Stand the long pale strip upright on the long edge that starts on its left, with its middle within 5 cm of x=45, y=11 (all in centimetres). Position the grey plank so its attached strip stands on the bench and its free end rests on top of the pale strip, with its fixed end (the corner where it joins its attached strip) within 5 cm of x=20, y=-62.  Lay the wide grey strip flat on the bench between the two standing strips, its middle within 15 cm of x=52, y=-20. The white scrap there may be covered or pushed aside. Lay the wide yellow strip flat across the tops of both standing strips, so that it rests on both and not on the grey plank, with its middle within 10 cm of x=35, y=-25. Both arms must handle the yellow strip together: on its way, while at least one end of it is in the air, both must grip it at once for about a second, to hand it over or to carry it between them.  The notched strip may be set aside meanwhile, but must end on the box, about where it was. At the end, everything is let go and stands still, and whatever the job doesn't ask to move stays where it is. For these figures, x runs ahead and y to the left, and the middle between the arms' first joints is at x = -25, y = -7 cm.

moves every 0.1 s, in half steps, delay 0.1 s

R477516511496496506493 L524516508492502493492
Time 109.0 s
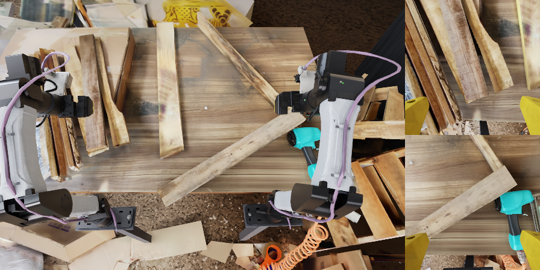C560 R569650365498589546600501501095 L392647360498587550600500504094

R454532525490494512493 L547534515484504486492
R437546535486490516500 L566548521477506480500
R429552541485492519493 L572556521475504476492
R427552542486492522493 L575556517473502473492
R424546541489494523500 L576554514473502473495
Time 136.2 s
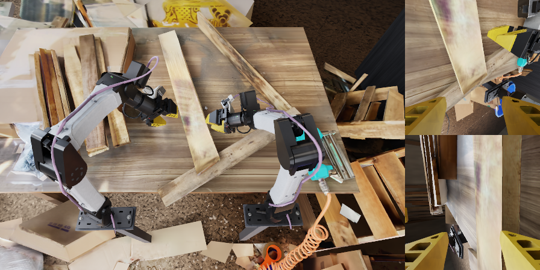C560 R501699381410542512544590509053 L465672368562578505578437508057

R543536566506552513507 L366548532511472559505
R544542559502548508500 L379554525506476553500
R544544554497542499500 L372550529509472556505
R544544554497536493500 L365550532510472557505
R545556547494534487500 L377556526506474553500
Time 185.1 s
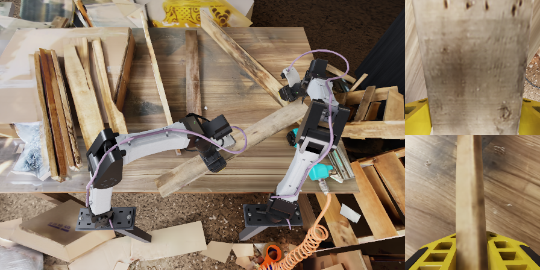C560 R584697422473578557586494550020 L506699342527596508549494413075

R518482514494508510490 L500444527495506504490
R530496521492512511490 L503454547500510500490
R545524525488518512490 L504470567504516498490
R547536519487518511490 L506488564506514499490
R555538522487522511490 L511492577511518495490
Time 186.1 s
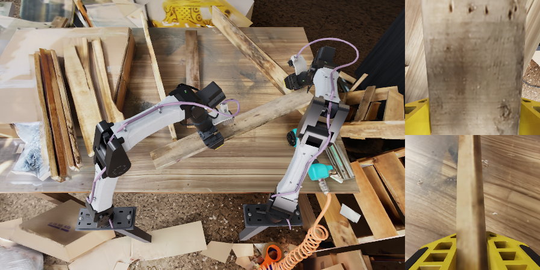C560 R590690431474577558591499542020 L505685359536593503542487410075

R578538524493528508490 L530510603519526475490
R582538522493528508490 L534510606516526474490
R578538520493528508490 L535508599517524476490
R580544519492528511490 L536506602517526476490
R579546517492530511490 L536506602517526476490
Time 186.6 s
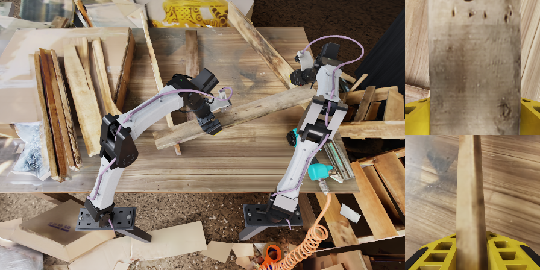C560 R598691438480577561595499532020 L506687375546589503532487406075

R570544515492526511490 L534508593515524480490
R560560509492524511490 L532524576516522483490
R552572501490520512490 L529534559516518488490
R542568495492516511490 L522532541514514493490
R534578492490514512490 L521540530516512497490
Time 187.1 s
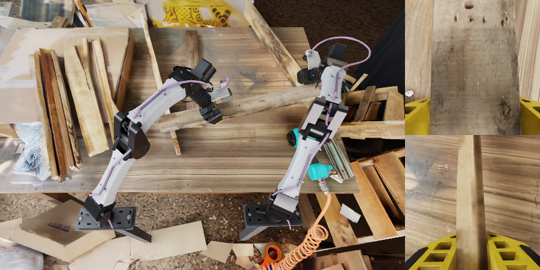C560 R607693441485576563597499523020 L510689387554584502523488403075

R528584489490512512490 L521546521517512498490
R527586487488512512490 L519546517517512498490
R523584482486512513490 L513540514517510498490
R517580476485512514490 L508530507515508499490
R514580473484512517490 L504524505516508501490
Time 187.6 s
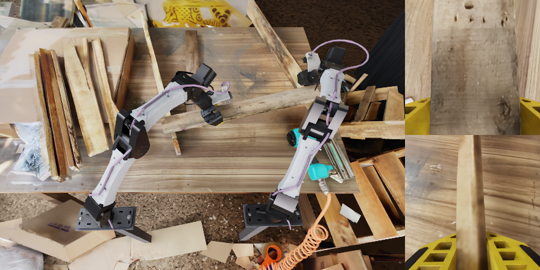C560 R609698443487574565597497522020 L511696390556583505522491403075

R515574471483512515490 L504516503512508503490
R516570470482512513490 L503520501513510505490
R517570467481512511490 L503524501513510505490
R517572467481512511490 L502528499513510505490
R517570467480512510490 L502530499512510506490
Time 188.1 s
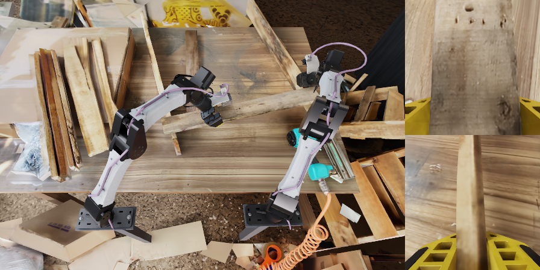C560 R609700443486573566597499523020 L511697390558582507522492403075

R517566467480512510490 L502528499512510506490
R518564464479512508490 L502528499510510506490
R518562464479512508490 L502528499511510508490
R518560464479512508490 L502526499509510509490
R518560464479512508490 L501526497509510509490
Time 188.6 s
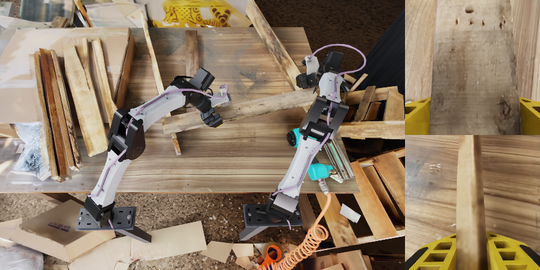C560 R609701443485573567597500523020 L512698390558581508522493403075

R515556466479512508490 L501524497509510509490
R511552468478510506490 L501524497508510507490
R511546468478510506490 L501520497507508505490
R509544469479510503490 L501518497507508505490
R511542472479510503490 L501518497507508505490
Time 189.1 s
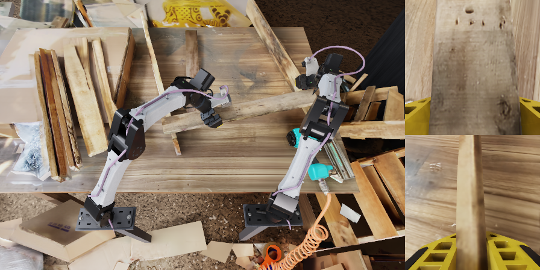C560 R609703443484573567597501523020 L511699390558581508522494403075

R509538473482510504490 L502516499505508506490
R507530479484508503490 L500512500504506505490
R506526484487506502490 L501510502504506503490
R506522488489506501490 L501508502
R504516494494504501490 L503506501
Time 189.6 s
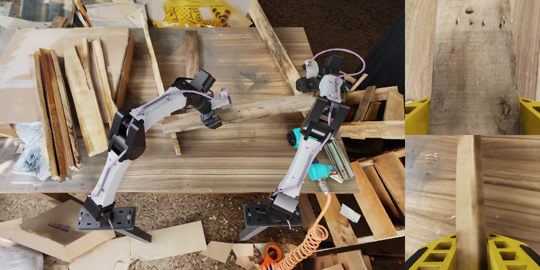C560 R610706440484576563598503520020 L511700390556582508520496402075

R502512499 L504504503
R503506501 L505502502
L504500500
L504500500
L504500500
L504500500
L504500500
L504500500
L504500500
L504500500
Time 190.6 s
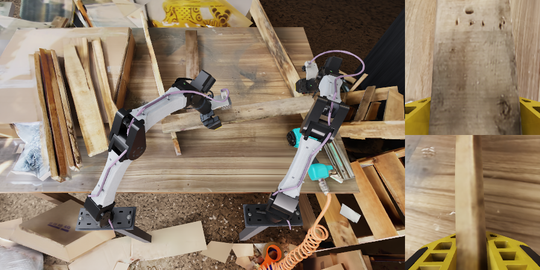C560 R610708439485578561598504518020 L511701390555583508519498402075

hold
hold
R499500503500500500540 L502498499499500498520
R499500503502500499540 L502498499499500498520
R500500504504494494532 L502498499499500498518
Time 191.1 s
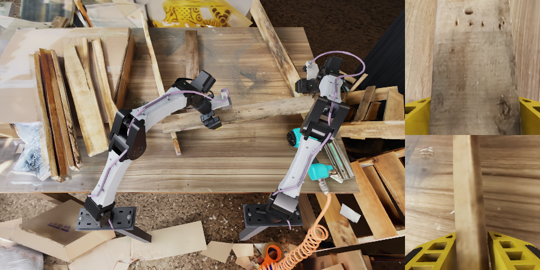C560 R610709438484579559599513510057 L514701390558581508513500401093

R503494516510484484500 L483496502493488503500
R503494516512480479500 L471492510492484506500
R503494516512478479500 L473492509492484506500
R503494514510480480500 L476492505492486506500
R503498510507482483500 L478492506494488505500
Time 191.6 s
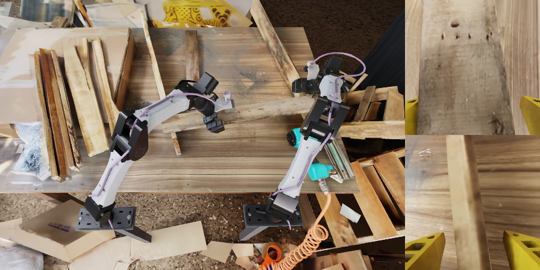C560 R610708438484579560599512510060 L515702388558581506512499401094

R503500505505484487500 L483492506497490504500
R503502501504488489500 L492490506501494502500
R501502502503492492500 L497488504
R498502501500494496500 L501488502
R499504498 L503486501
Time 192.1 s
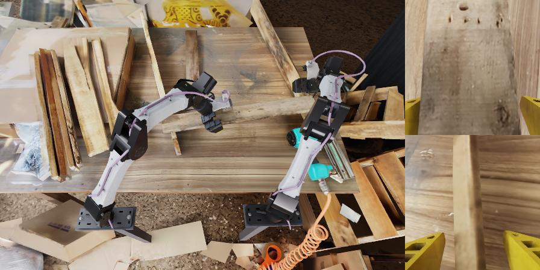C560 R611707440485577562598505517060 L512703389555583506518496402094

R500506496 L503486501
R500504496 L503486501
R498502496 L503486501
L503490501
L503494501
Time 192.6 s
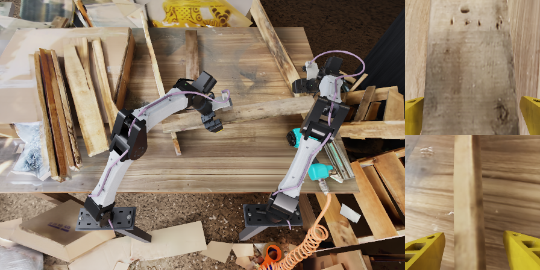C560 R611708439485578561598504518060 L512702389556583507518496402094

hold
hold
hold
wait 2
R500464496 L498464496
R501426488 L494428492
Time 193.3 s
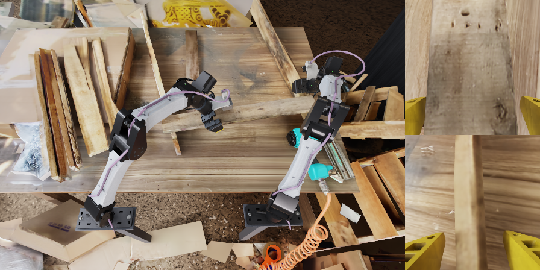C560 R610707439485578560598505518060 L512700389556582508518497402094

R494398478502500499500 L481402485
R484388468504500498500 L466400476497498504500
R462402449509494496500 L440428467492488506500
R444402440518488491500 L420454468491478509500
R435408440524484486500 L406476470487468511500
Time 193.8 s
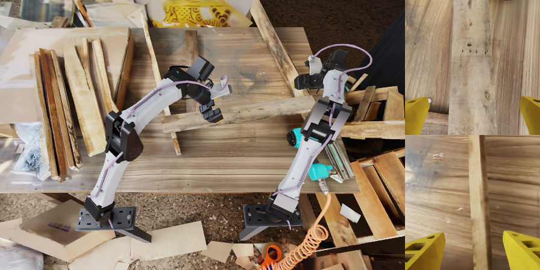C560 R608697434484579559598506518060 L509680388559580512519500402094

R436408455532482482500 L405486479488464508500
R431414467536480483500 L412490487490462507500
R423422466536478483500 L415492490492462506500
R446432480532482484500 L441500498494470505500
R446432480532482484500 L441502498493470503500
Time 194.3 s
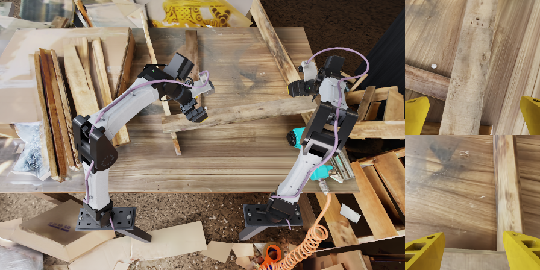C560 R596689421483575564597499526060 L492672382553582520538498407094

R441434475534482483500 L436506496493468503500
R426440458532480484500 L420508490489466505500
R440440473529482486500 L437506495493472503500
R440436478532482484500 L438502497493472503500
R439444474534482483500 L435512494492470506500
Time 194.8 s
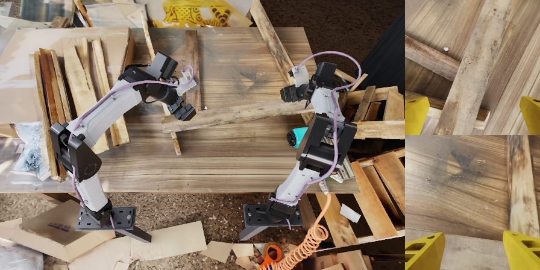C560 R585684414482568571594490534060 L480666381550582528552498415094

R422454458532480484500 L422520491490464507500
R440452472529484486500 L437522493490470507500
R441448475532484484500 L435518494489470505500
R440454472532484484500 L433520495489470505500
R424464459532482482500 L420528490487466506500
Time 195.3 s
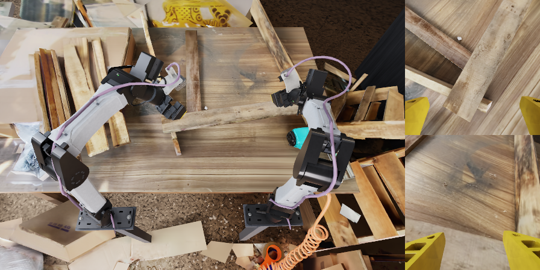C560 R572680406478561576588480542060 L468663379544582536567497425094

R444462472528486484500 L436528491488472508500
R446458475531488485500 L437526489488472508500
R444462472532488484500 L435526489487470506500
R427470460532486482500 L419530488486464507500
R446466471529490486500 L435528489487470506500
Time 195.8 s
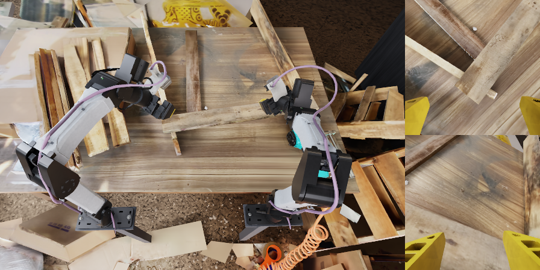C560 R559679400473555579583471548060 L457662378538583542577496436094

R449462473531490485500 L435526489487472506500
R448464472532492484500 L433528486487470506500
R431470458532488484500 L420530486486466507500
R449468469530492488500 L436530487486472507500
R455464471531492487500 L436526487487472504500
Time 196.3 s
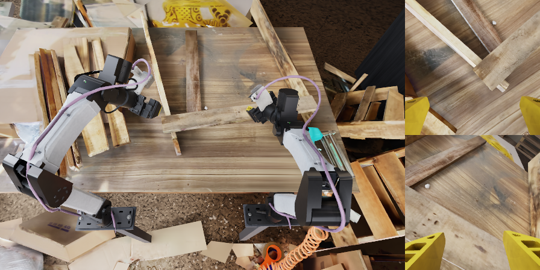C560 R544677391467547582574459553060 L443660377529583548588496453094

R450466471531492487500 L433530486485470505500
R433470459533488486500 L421530483485466505500
R452470470528492489500 L438528486485472505500
R457468470531494490500 L437528484485472505500
R452468470531496490500 L434530483485470505500
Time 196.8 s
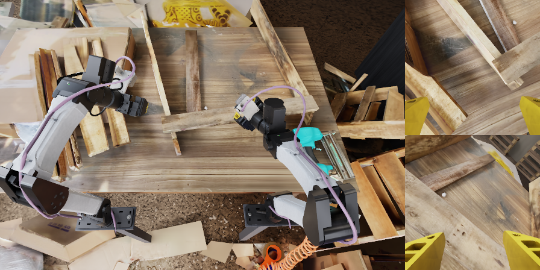C560 R533676386462541583566449555060 L432659376522584550594496466094

R435472458532490489500 L421528483485466505500
R457470470530494492500 L437528484485474505500
R462468472531498491500 L438528483485474505500
R456468468531498491500 L434528483484472503500
R437468457533492491500 L422526482484466503500
